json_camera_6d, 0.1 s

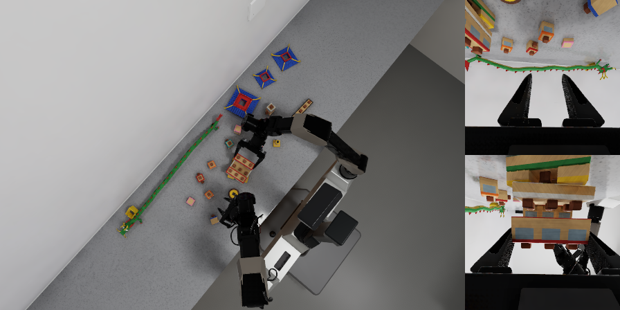R 55 28 1222, -47 81 34, 84 53 -9, 95. L -40 205 1130, -54 -21 82, -52 84 -13, 45. Camera 1303, 0 -17 -99
{"right": {"position": [0.055, 0.028, 1.222], "rotation": [0.254, -0.249, 0.935, 0.843, 0.531, -0.087], "gripper": 0.095}, "left": {"position": [-0.040, 0.205, 1.130], "rotation": [0.658, 0.500, 0.563, -0.524, 0.841, -0.135], "gripper": 0.045}}

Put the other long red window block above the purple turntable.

{"right": {"position": [0.056, 0.031, 1.225], "rotation": [0.262, -0.245, 0.933, 0.839, 0.536, -0.095], "gripper": 0.054}, "left": {"position": [-0.040, 0.204, 1.129], "rotation": [0.658, 0.498, 0.564, -0.523, 0.842, -0.133], "gripper": 0.046}}
